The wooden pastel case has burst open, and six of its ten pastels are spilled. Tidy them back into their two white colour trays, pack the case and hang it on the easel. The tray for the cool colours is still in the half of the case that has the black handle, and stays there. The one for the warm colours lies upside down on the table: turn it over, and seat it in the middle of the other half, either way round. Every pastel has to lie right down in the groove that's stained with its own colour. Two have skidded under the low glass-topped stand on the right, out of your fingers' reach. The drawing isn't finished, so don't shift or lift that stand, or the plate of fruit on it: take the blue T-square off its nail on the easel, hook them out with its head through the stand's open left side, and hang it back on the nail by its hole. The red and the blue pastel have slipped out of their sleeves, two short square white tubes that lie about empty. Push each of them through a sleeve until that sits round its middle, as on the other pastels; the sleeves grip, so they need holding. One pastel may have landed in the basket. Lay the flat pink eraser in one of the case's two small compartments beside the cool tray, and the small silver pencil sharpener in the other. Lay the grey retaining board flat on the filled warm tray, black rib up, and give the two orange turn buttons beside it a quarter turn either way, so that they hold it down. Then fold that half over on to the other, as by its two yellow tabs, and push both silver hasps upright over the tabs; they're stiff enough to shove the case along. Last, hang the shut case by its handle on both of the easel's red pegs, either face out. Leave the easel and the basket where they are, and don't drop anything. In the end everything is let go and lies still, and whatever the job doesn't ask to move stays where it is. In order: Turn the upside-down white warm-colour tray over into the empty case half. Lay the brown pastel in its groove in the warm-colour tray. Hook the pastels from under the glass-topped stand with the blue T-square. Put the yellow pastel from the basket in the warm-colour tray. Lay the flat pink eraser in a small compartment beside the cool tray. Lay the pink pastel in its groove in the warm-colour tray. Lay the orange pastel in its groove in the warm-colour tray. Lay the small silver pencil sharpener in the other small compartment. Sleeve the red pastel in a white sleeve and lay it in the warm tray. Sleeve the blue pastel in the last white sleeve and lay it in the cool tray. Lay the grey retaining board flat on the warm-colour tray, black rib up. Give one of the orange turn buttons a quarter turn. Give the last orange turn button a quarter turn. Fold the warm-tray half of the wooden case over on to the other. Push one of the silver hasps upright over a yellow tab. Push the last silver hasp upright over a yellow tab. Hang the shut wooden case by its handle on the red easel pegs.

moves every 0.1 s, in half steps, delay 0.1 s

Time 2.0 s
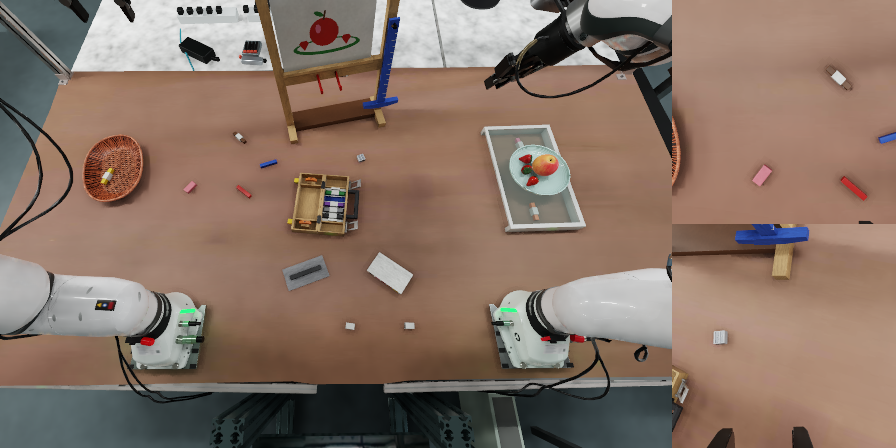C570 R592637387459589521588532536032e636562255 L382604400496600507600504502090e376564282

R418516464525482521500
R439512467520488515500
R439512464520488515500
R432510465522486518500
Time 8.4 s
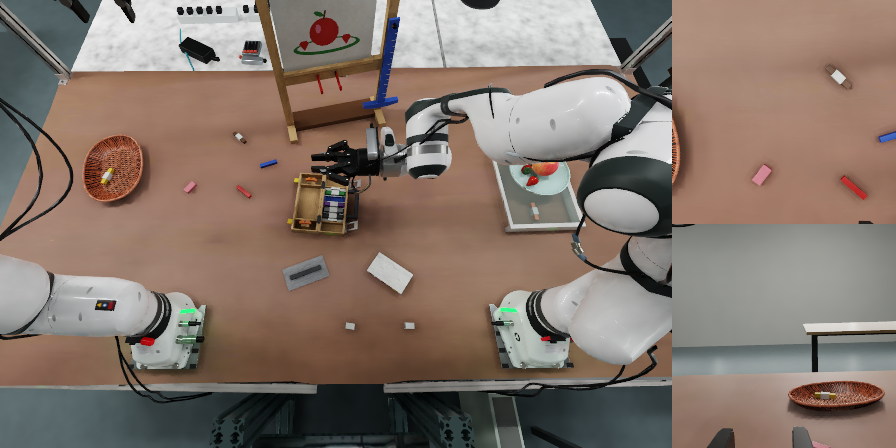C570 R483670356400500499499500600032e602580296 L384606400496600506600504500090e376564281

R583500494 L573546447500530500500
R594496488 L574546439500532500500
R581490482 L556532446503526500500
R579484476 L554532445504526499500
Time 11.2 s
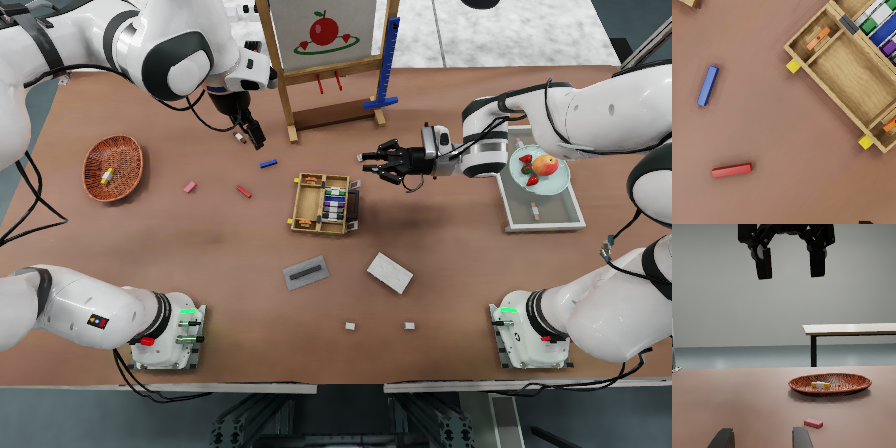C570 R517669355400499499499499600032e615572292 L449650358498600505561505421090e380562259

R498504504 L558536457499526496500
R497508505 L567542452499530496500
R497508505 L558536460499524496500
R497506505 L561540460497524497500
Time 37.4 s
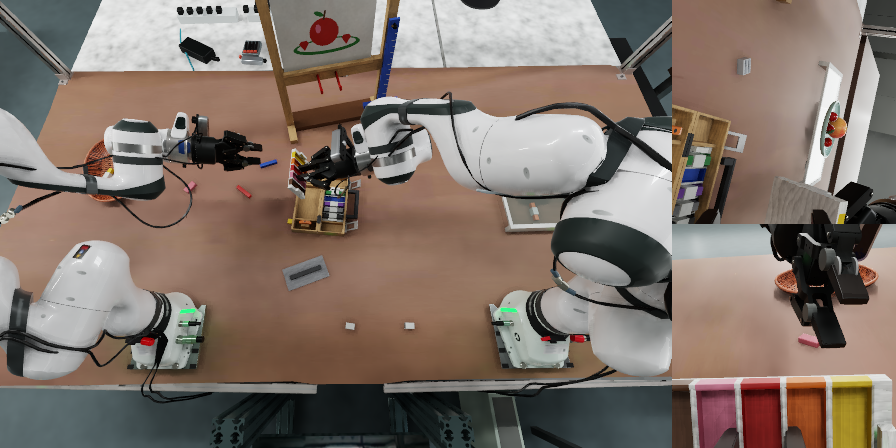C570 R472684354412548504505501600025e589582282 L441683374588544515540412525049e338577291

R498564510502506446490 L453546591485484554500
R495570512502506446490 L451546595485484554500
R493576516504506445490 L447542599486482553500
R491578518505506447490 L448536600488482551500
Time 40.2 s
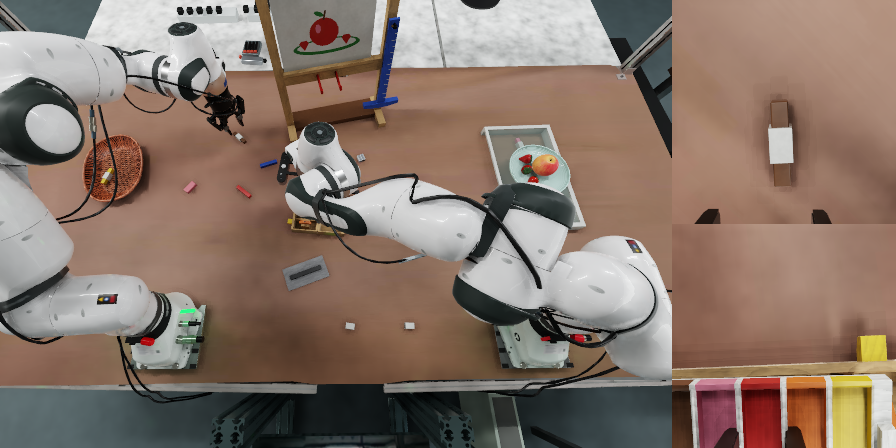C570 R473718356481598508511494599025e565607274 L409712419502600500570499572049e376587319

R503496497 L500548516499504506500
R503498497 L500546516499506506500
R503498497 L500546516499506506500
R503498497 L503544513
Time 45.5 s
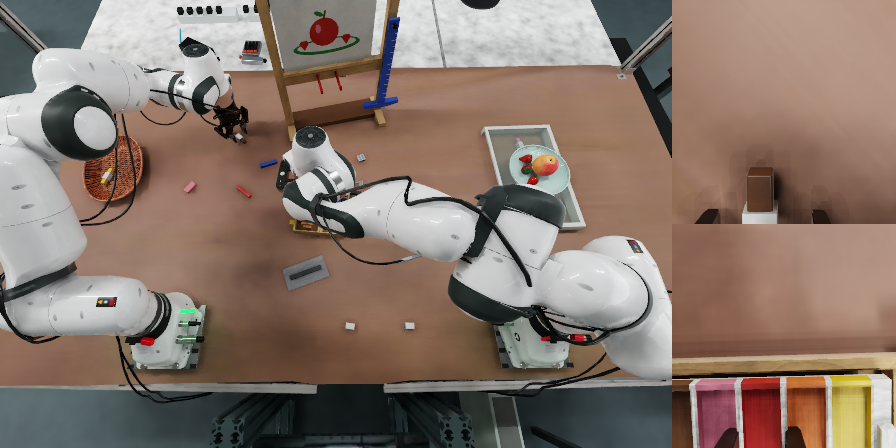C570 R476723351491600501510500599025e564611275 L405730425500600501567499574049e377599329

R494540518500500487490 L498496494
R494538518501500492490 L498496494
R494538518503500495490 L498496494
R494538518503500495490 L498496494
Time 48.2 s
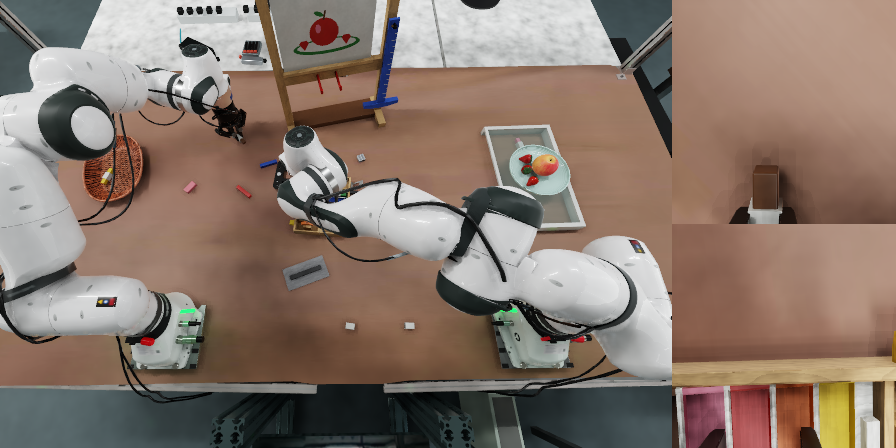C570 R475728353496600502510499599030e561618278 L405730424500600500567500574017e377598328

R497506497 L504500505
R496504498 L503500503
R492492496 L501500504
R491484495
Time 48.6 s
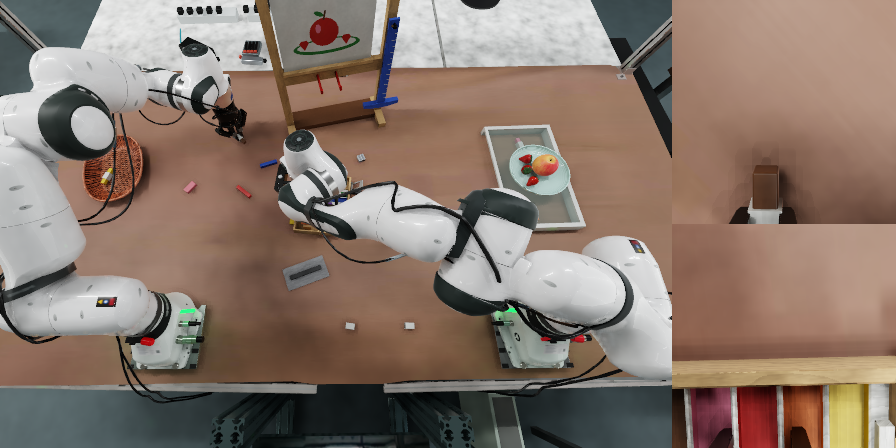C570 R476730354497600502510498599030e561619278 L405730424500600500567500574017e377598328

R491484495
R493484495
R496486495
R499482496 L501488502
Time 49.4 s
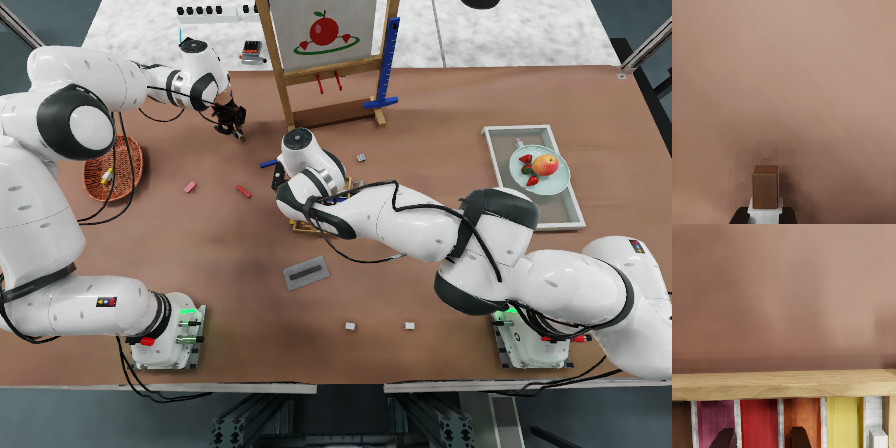C570 R474727354495600503510497599030e561618278 L405726426499600500567500574017e377597327

R521446506500506503516 L517418473499502498490
R542440522504514507515 L521438462499512498490
R558438533507520512500 L524458454497522497490
R568442535509522514500 L523474450497530497490
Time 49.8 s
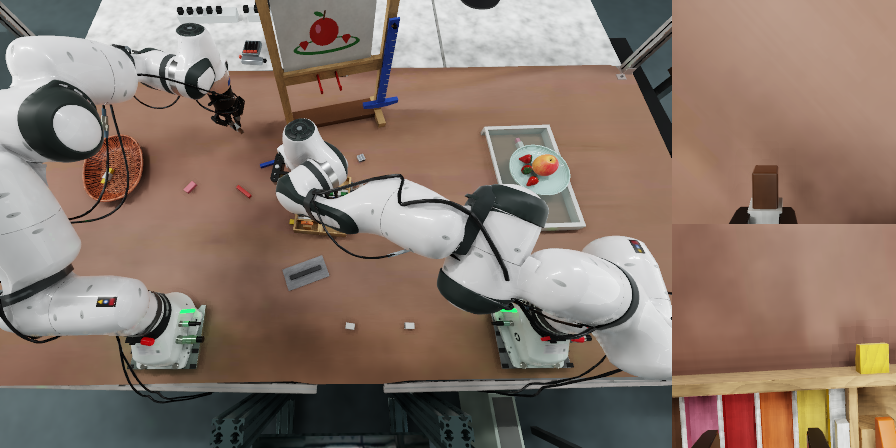C570 R475720360492599507515494599046e563614277 L408715424498600501570501571017e378592323

R572442531510524515500 L522486448497536497490
R571442527510526518500 L522490445499538496490
R571442527510526518500 L522490445500538497490
R574442527510526518500 L524490444500540497490
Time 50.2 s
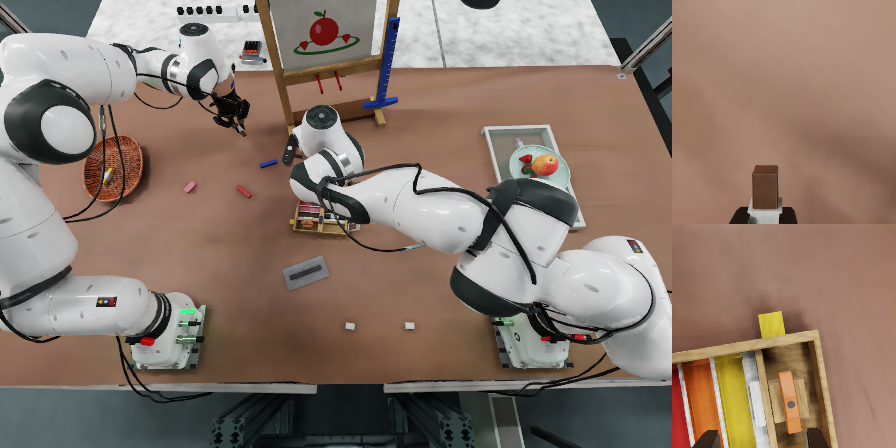C570 R483710371484597518529487595046e567605275 L413713418499600499582501557017e378588320

R574444530509526521500 L525492446503540497490
R574444530509528521500e544426482 L524494447503540497490
R572444531509528521500 L524496447504540499490
R572442531509526521500 L522496448504542499490
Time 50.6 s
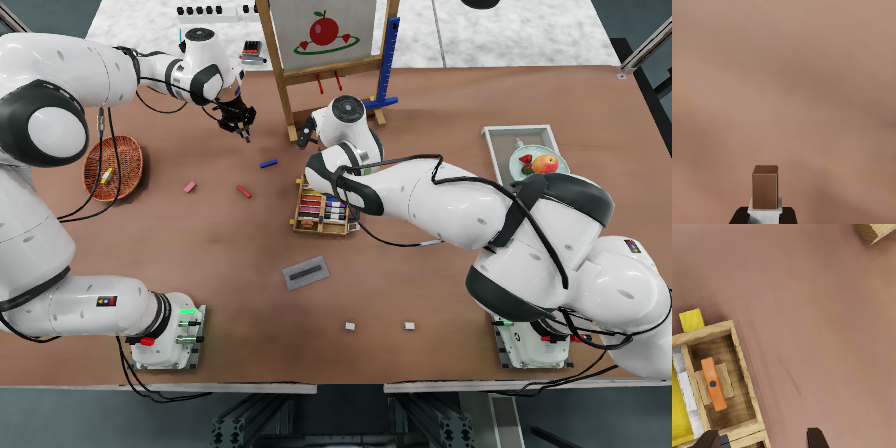C570 R491703380479594527542483589046e570599274 L418713412500600498590501543017e379586318

R571440530509526521500 L520496449504542499490
R570440531509526521500 L520494449504542499490
R568442529509526521500 L519494448506542501490
R568444529511526520500 L520494449506542501490
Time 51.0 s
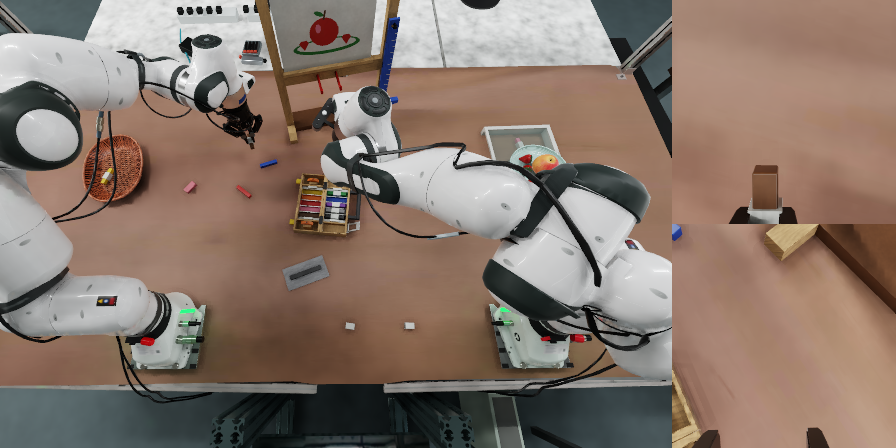C570 R499694389474589538555481582046e574593274 L424713406500600498597500525017e380584316

R567444531511526520500 L520494449506542501490
R567444531511526520500 L520496449506542501490
R565444532509526521500 L519496451506542501490
R566444533509524521500 L519496451504542499490
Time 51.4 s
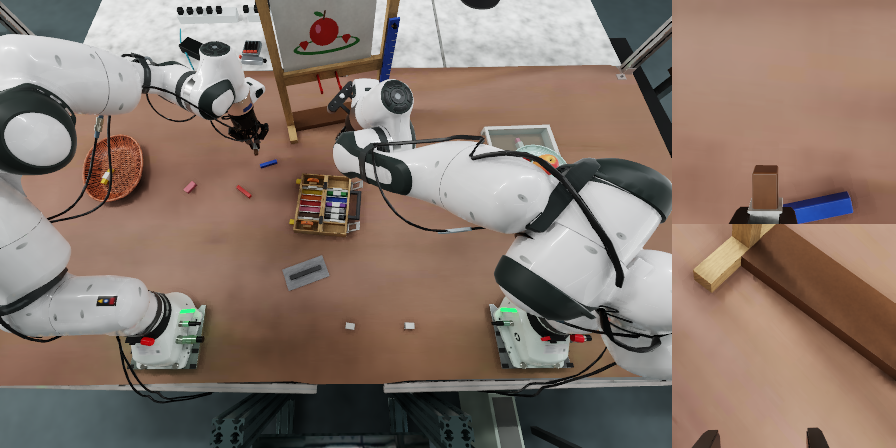C570 R507686398472583549567480572046e577590273 L429713399500600498600500506017e380582313

R565444535509524521500 L519496451504542499490
R565444535509524521500 L517494452504540499490
R565444537511526522500 L517494452507540499490
R566444539511526522500 L517494452507542499490
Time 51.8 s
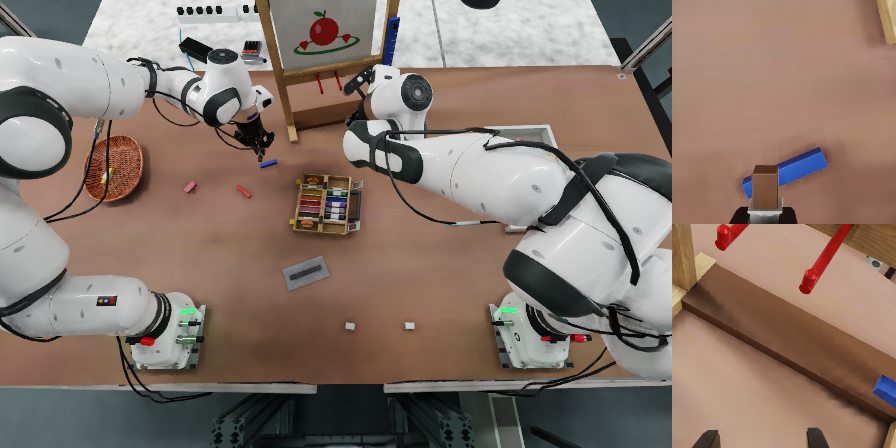C570 R516677407472576559577482561046e579587274 L435713393500600497599499488017e381580311

R566446542511526522500 L519494451506542501490
R567446543511524520500 L519494451506542501490
R565446545511524520500e534474519 L519494451506542501490
R563448542509524521500e532476520 L519496453506542498490
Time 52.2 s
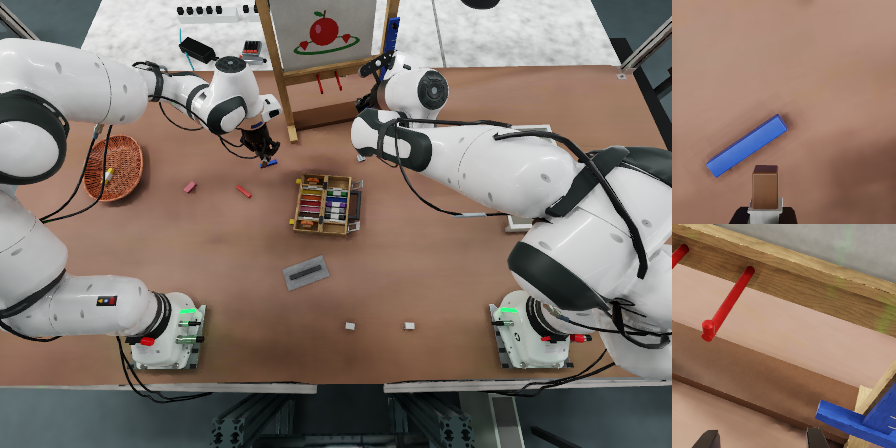C570 R524669417473568569586485548046e581586276 L440713387500600498595499469017e382578309

R560448541511524522500 L520496449506544498490
R557448541511522522500 L522496448506546498490
R545456530508518519500 L517496455506540501490
R542454532508518519500 L522494451506544501490
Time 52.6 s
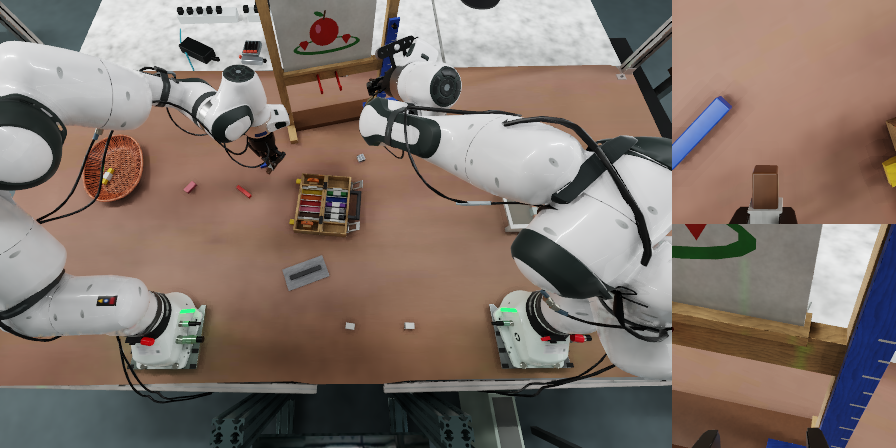C570 R534661426478559577593490535046e583586279 L446713379500600497586498449017e383577307

R541450537508518519500 L525494446506550501490
R539450538510518518500 L533494439507556499490
R539454538510518518500 L535496435507558499490
R532462533508516516500 L536496434507558499490
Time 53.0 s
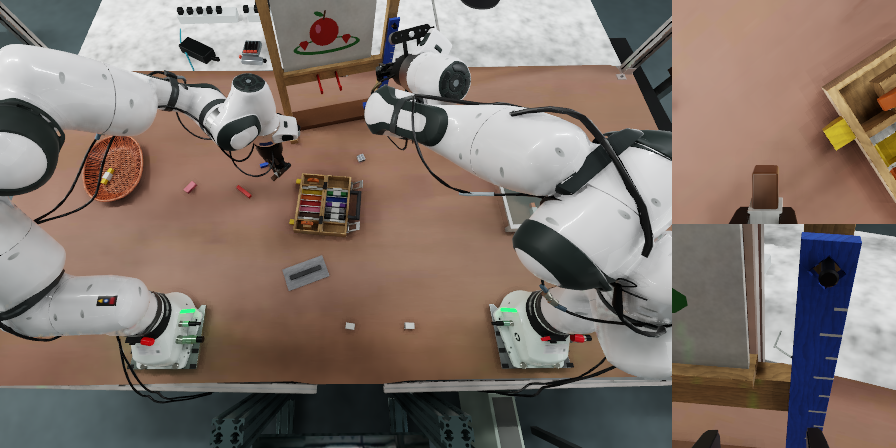C570 R540655432480554582596495527046e584585281 L452713372500600497573498431017e384576306

R526470528507514512500 L535496435507558499490
R516482516505508509500 L536496437507560499490
R508490509502506506500e501502504 L536494437506560498490
R504498505 L537494435506560498490
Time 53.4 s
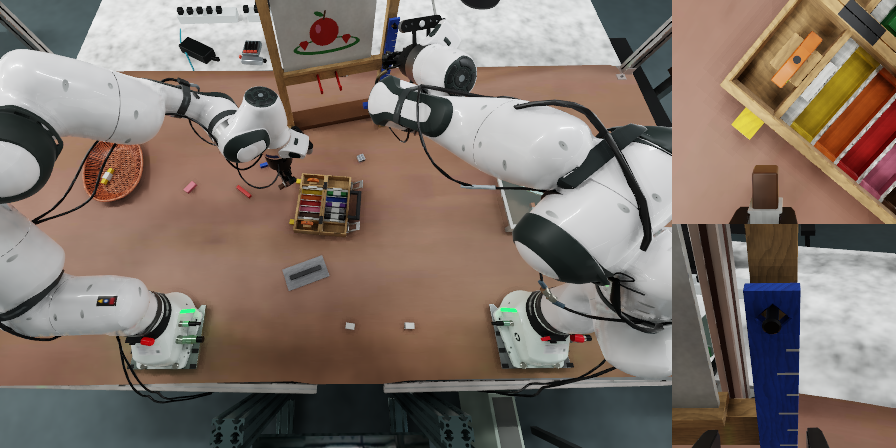C570 R543651435482551584598499521046e585585283 L460713362500600497551497414017e386575304

L536496437507560499490
L537496438507560499490
R504502502 L539496437507558499490
R504502502 L538498440507558499490
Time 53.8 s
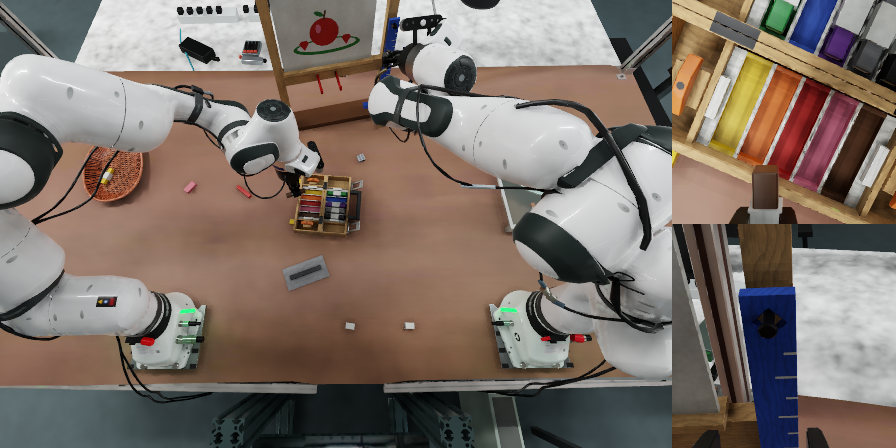C570 R542650435482551584598501521046e585585283 L467712353500600497525497403017e388575302

R504502502 L535500442506558498490
R504504499 L521502459504544499490
R504504499 L514512467504536499490
R503504497 L511520475504532499490
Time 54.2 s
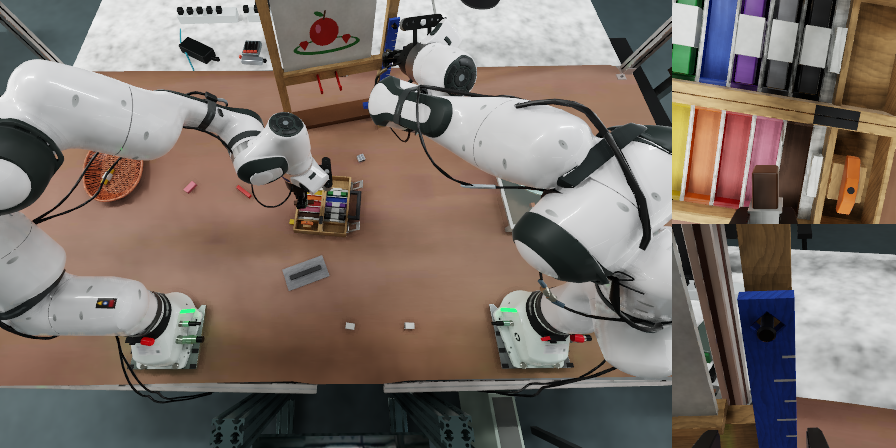C570 R543650435482550585598500520046e585585283 L473712345499600498501498400017e390574301

R502504499 L511524475503530497490
L512530480502522496490
L510534484502514496490
L508536488501510494490
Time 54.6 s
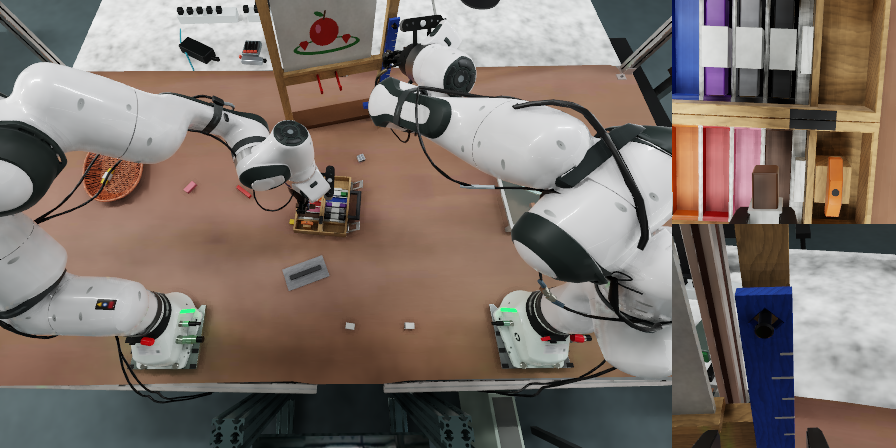C570 R543651435482550585598500520046e584586283 L474714343498600500493500400017e390575302

L506536492499506496490
L506530492
L506528495
L507528496
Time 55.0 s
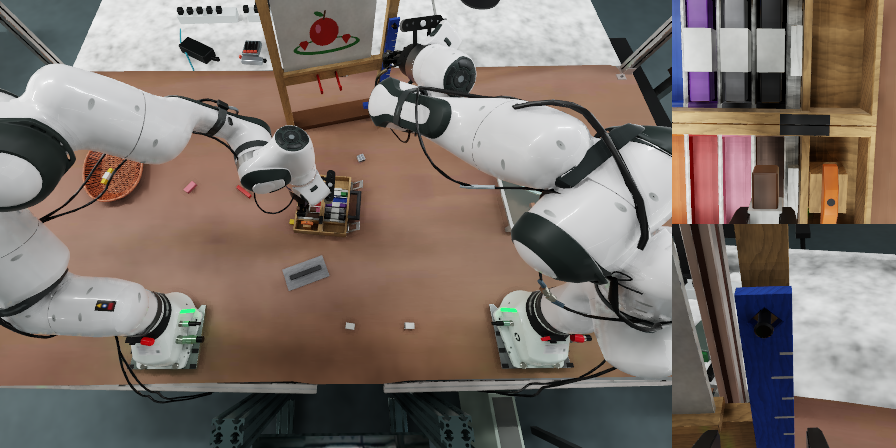C570 R543651435482550585598500520046e584586283 L474718342499600499491498400017e391576304

L507524496
L509520498
L509514498
L509512498
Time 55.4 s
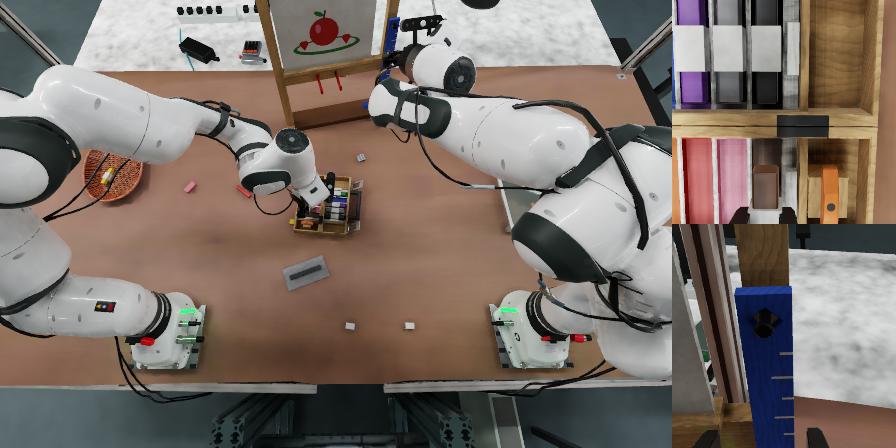C570 R543651435482550585598500520046e584586283 L474719342499600498490498400017e392577305

L509510498
L509510498
L506510498
L503508497
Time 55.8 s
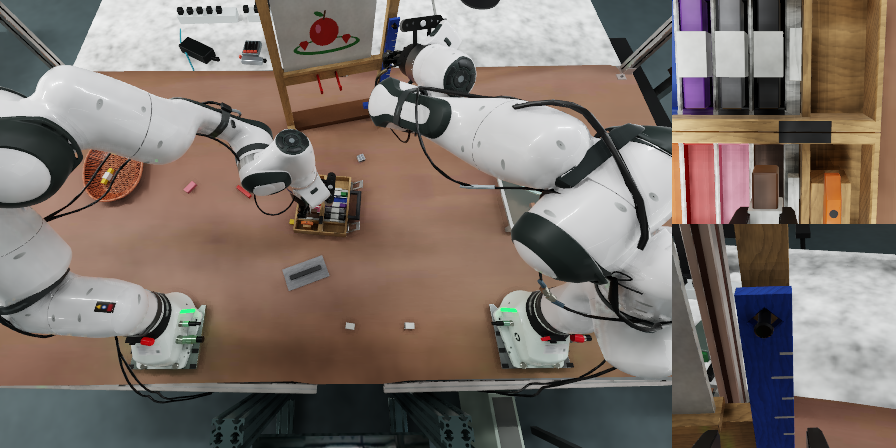C570 R543651435482550585598500520046e584586283 L475720342500600499490499400017e392578305

L500504497
hold
hold
hold
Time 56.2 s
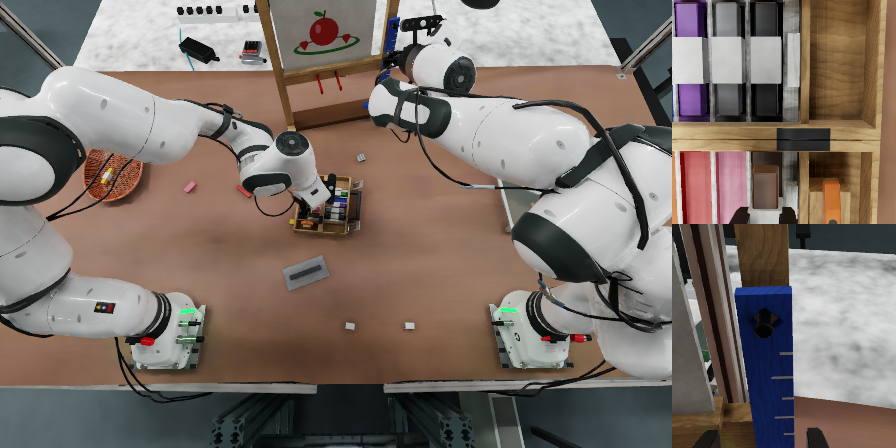C570 R543651435482550585598500520046e584586283 L475721341500600499490499400017e392578306

L497498500
L497498500
L497498500
L497498500
hold
L497498500
R497508513 L497504503
R496516527 L498512504
R494524544 L499518506
R493524558 L501522504
R492516556 L504520502
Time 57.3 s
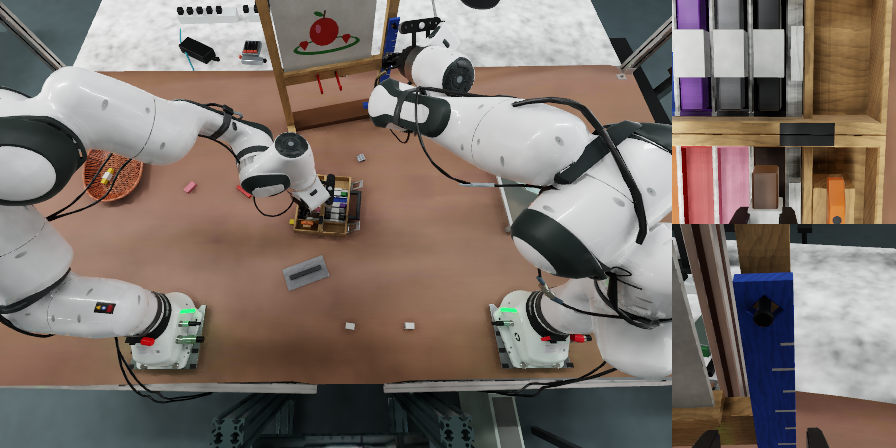C570 R543654437482552584598501521046e585587286 L474722343500600500490500400017e392578306

R491516555 L506522498
R487518550 L509524498
R485518541 L509522498
R486516540 L509520498
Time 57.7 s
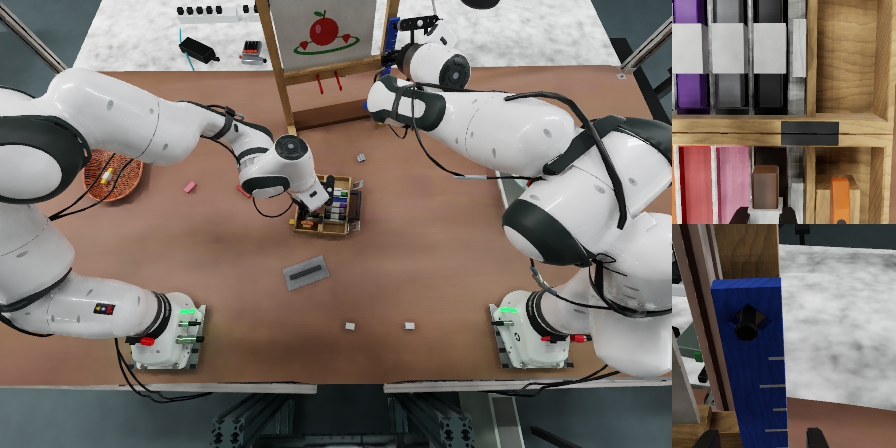C570 R543656442482551584598500520046e584590290 L474724342500600500490500400017e393579307

R487514537 L510518500
R488514536 L508516501
R488514536 L508514501
R488516536 L510512502
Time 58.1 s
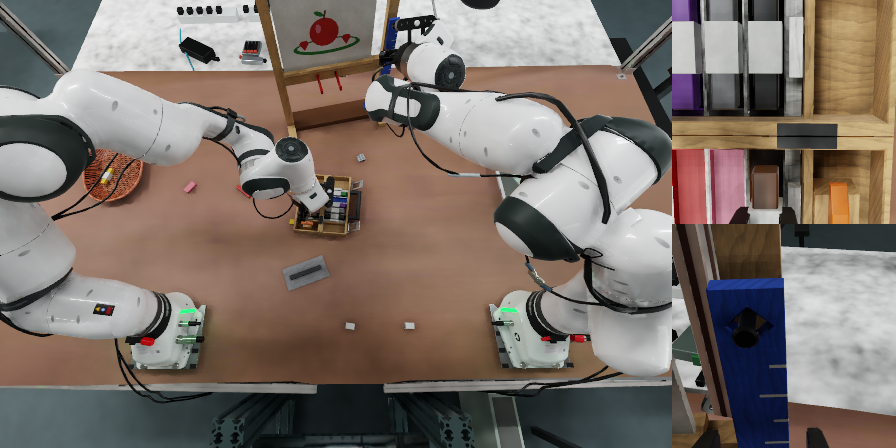C570 R542657445483550585598500520046e583592292 L474725342500600500490500400017e393580308

R488516536 L510510502
R489514530 L510510502
R490512526 L510508502
R491510520 L510508502
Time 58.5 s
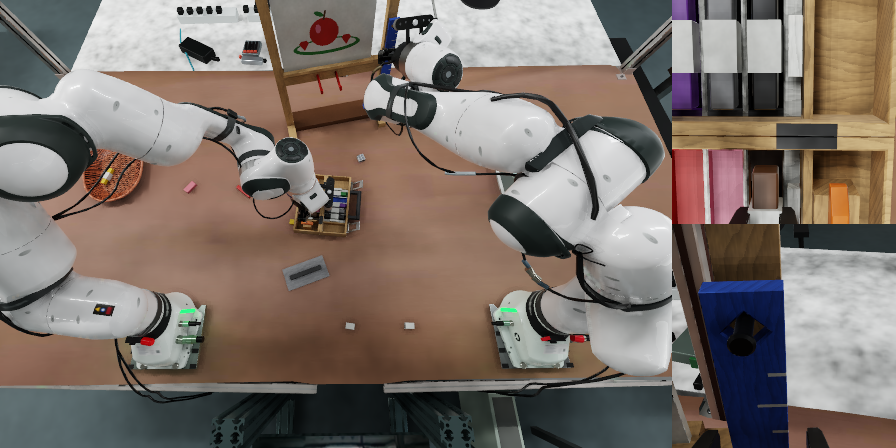C570 R541658447483550585598500520046e582594294 L474726342500600500490500400017e393580308

R491510518 L508506504
R493508516 L508504504
R493508516 L505502503
R494508515
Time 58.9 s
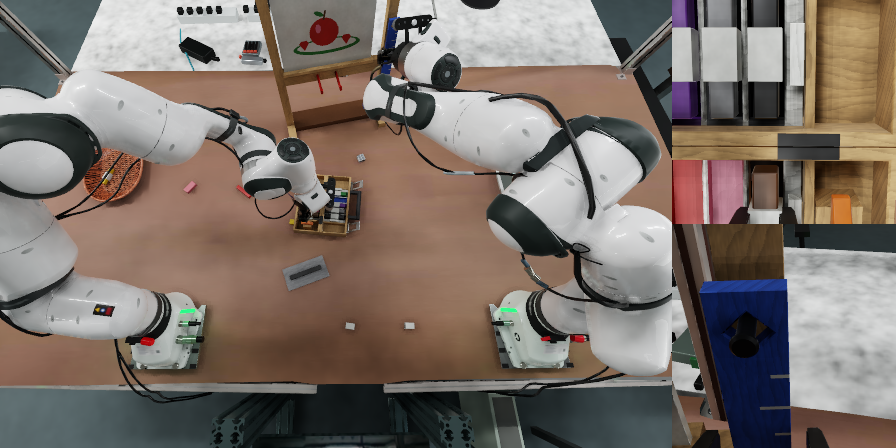C570 R541658448482550585598500520046e582595294 L475727342501600499490499400017e394581309

R497506513
R498504507 L496498498
L496498498
L494498499
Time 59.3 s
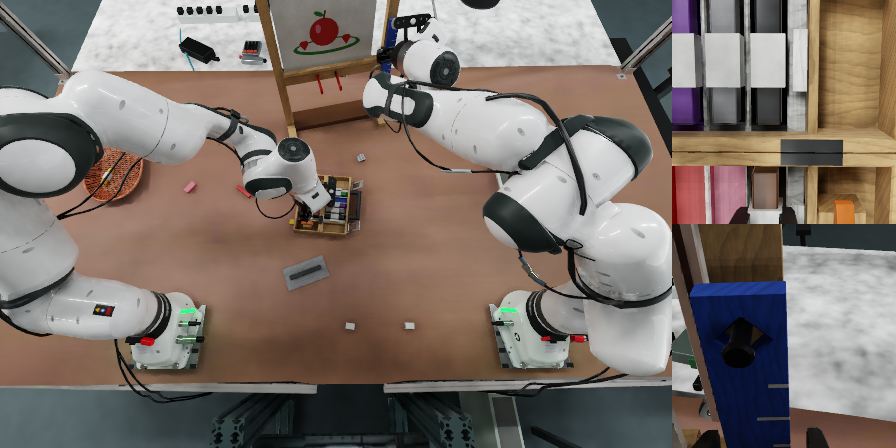C570 R541659450483550585598500520046e581596296 L476727342501600499490499400017e394582310

R499498496 L494498499
R500498497 L494498499
R502498496 L494498499
R502498496 L494498499
R502498496 L494498499
R502498496 L494498499
R502498496 L497498500
R502498496 L497498500
R502498496500498500460 L497498500501500502514
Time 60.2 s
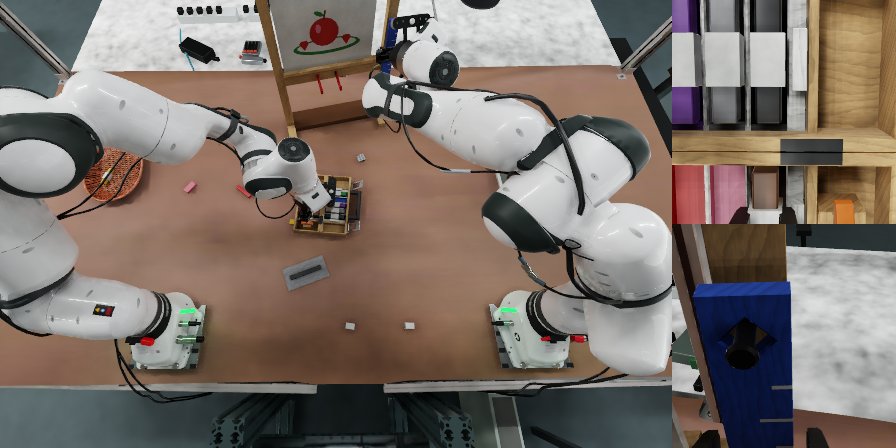C570 R540659450482550585598500520045e581596296 L475727342501600499490499400017e394581310

R502498496500498500460 L497498500
R502498496500500500460 L497498500
R502496496502500499469 L499498498501500502496
R503496497502500499469 L500496500502500499490
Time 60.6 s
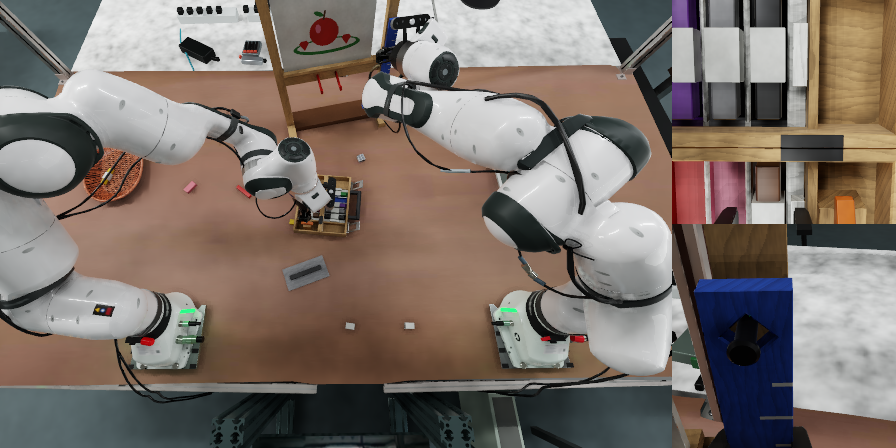C570 R540660449482551584598500520031e581596296 L475727342500600499490499400026e394581310

R503496497502500499469 L502496499502500499491
R503496497
R502496496
R502498496
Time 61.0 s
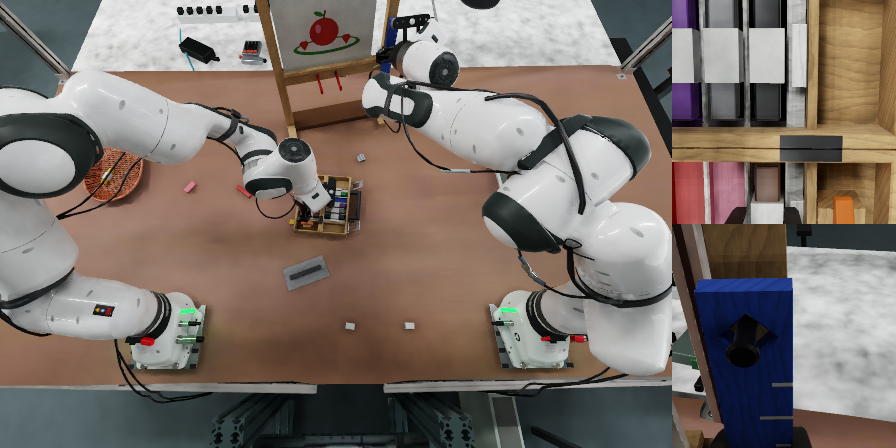C570 R540659450482550585598500520031e581596296 L475727342500600499490499400021e394581309

R502500496
R502500496
R499500496
R499500496
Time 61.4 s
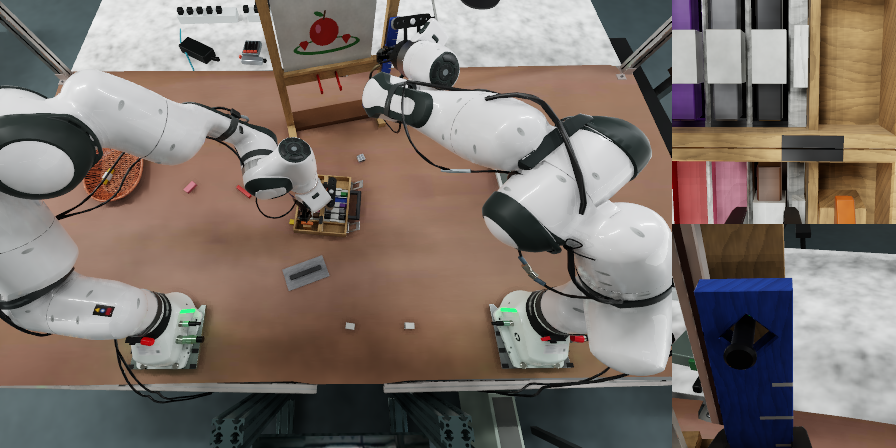C570 R540659449482550585598500520031e582596296 L475726342500600500490500400021e394581309

R499498498 L499494498
R500494500 L500488500
R502494499 L500472500
R503494497 L500460500
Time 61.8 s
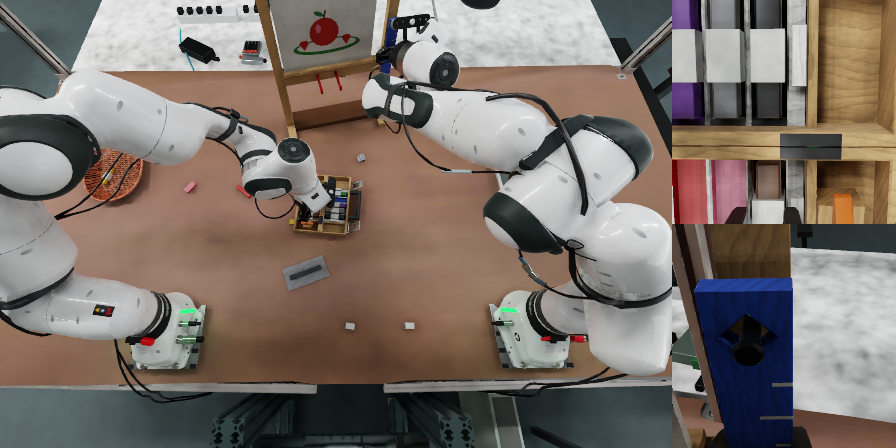C570 R540659449482550585598500521031e582596295 L475725343500600501490501401021e394580308

R504496499 L488436502497498500528
R504498499 L474420503496496501528
R504498502 L467428504494498502527
R504498502 L443448513496496501513
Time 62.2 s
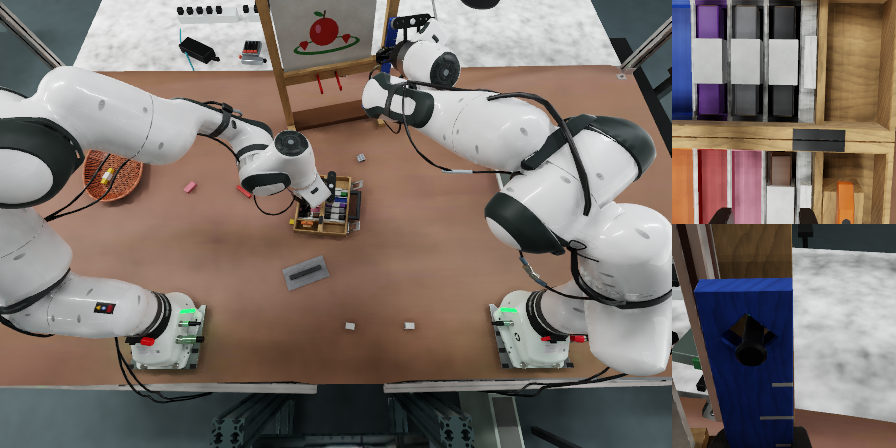C570 R540659448482550585598500521031e582595295 L474716344501600502492502400049e391576303

R504498502 L424468518494490502500
L411484524493486501500
L430490519492490499500
L433492519493490498500
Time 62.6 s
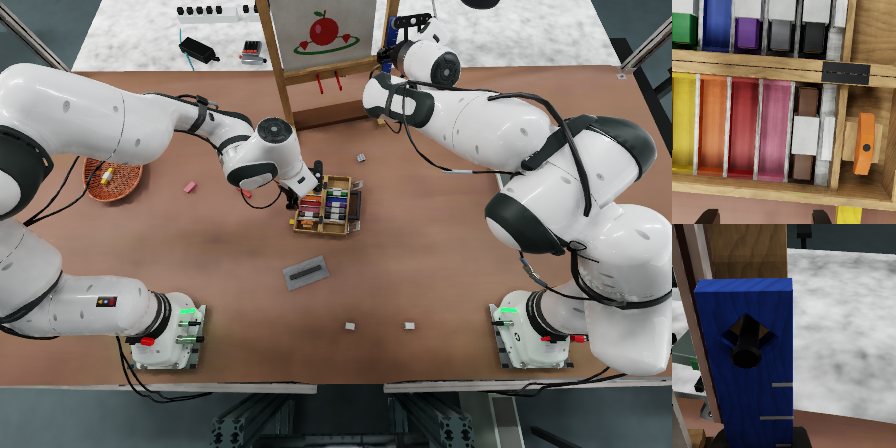C570 R541658448482550585598500520031e582595295 L461713350498600502500502400049e387571297

L435492522495488497500
L428494526496486495500
L443492521496490495500
L437492524496490495500
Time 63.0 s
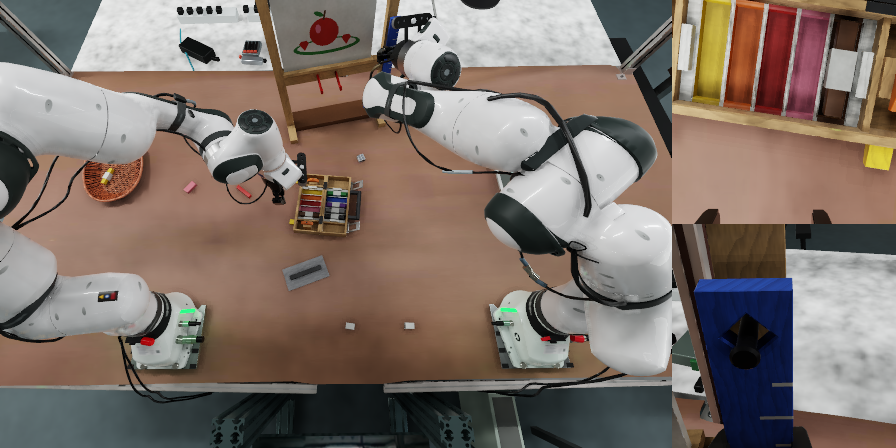C570 R541658448482550585598500520031e582595295 L452713354498600502507502400049e384570294

L434492526496488495500
L426494533496486495500
L441494526496490495500
L438494528498490494500
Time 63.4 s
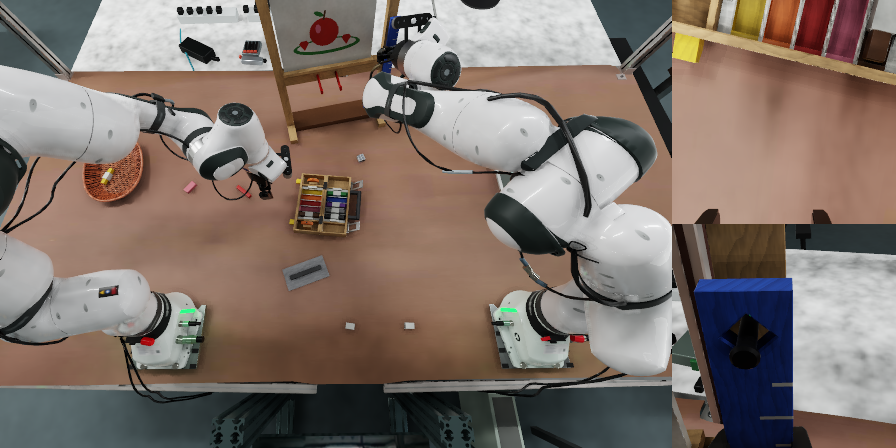C570 R541658448482550585598500520031e582595295 L440712358498600501515502401049e382568292

L436494529498490494500
L427494534498488494500
L440494528496490495500
L438496528496490495500
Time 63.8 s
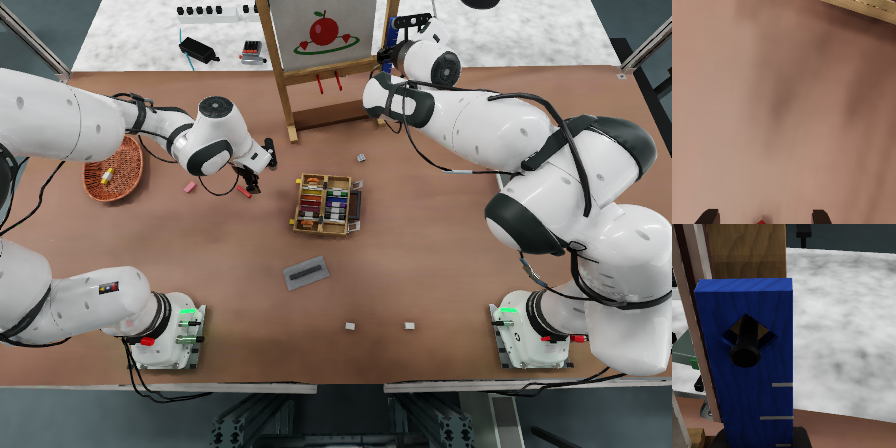C570 R541658448482550585598500520031e582595295 L428712364498600501523502403049e380567290

L436496529498488494500
L427496531498486494500
L441496526498490494500
L435496525498490494500
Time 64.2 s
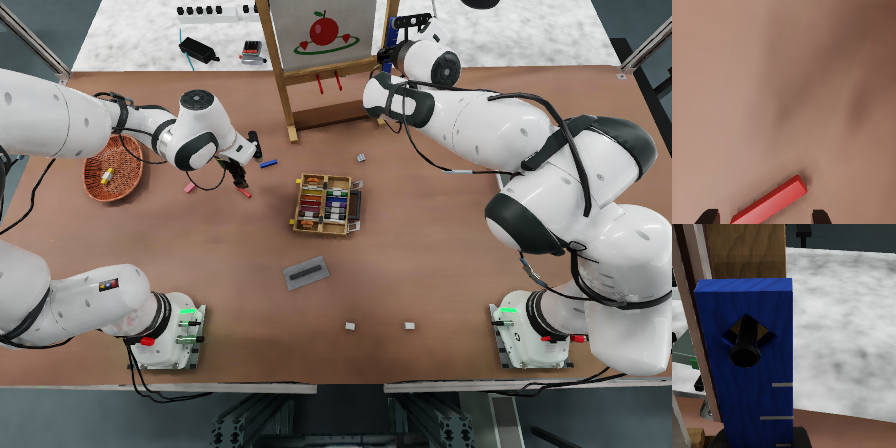C570 R541658448482550585598500520031e582595295 L418712368498600501530502405049e378567290

L435496525498488494500
L425496528498486494500
L440496521498490494500
L437498521498490494500
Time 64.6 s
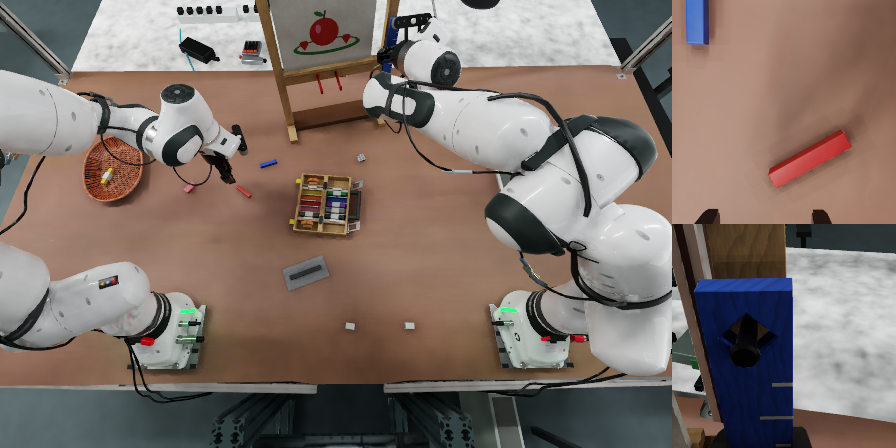C570 R541658448482550585598500520031e582595295 L406712372498600501538502408049e375567289

L434498521498488494500
L424498524498486494500
L438498520498490494500
L437498521498490494500
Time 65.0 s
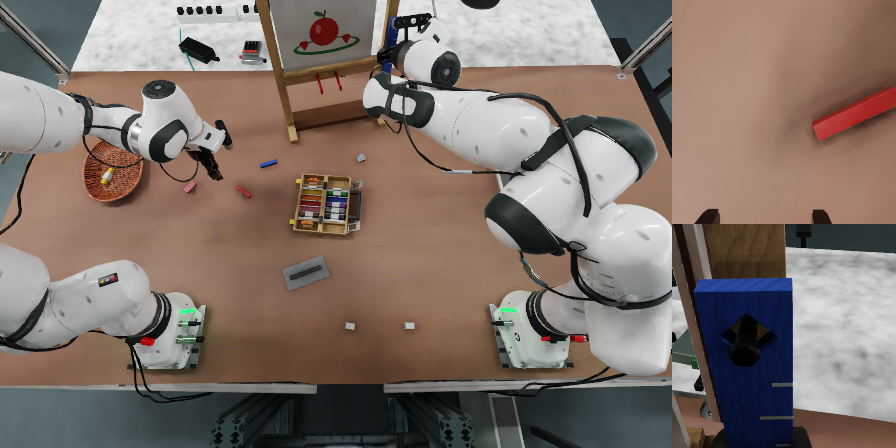C570 R541658448482550585598500520031e582595295 L394712375497600501545502411049e373567289

L434498521496490493500
L424496524498488491500
L438496523498490491500
L435496522499488493500
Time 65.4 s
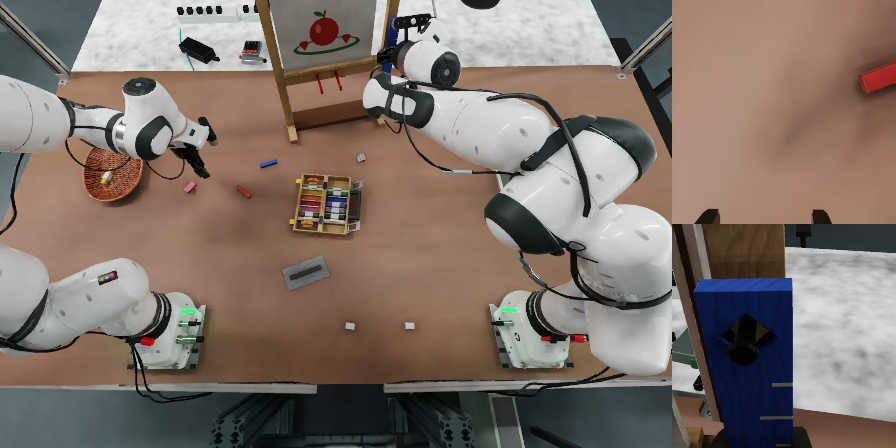C570 R541659448483550585598500520031e582595295 L383712377497600501551502414049e371567289

L434496524499488493500
L427498524499486493500
L440498521496490493500
L436500519496488493500
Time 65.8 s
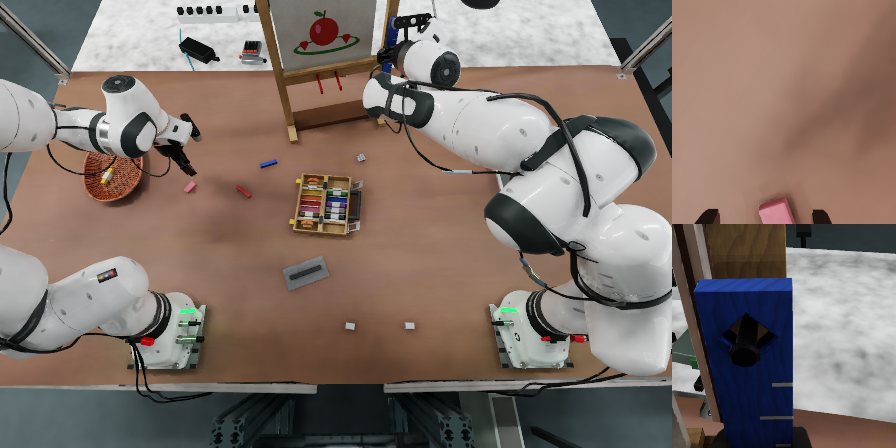C570 R541658448482550585598500521031e582595295 L372711379497600501558503419049e368567289

L433502519496488493500
L424504518495486491500
L439506517495490491500
L436508514495488491500
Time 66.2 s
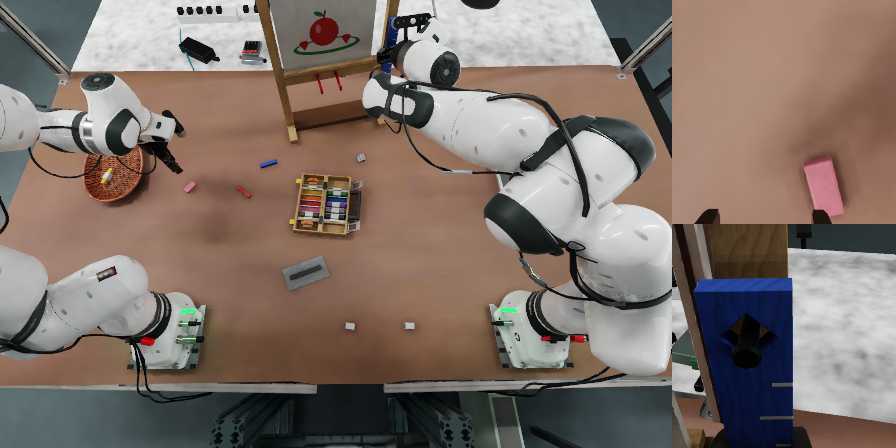C570 R540658449482550585598500521031e581595295 L358710380496600502565505424049e366567289

L433510514494488489500
L425512513494486489500
L439514514495490488500
L435518512495488488500
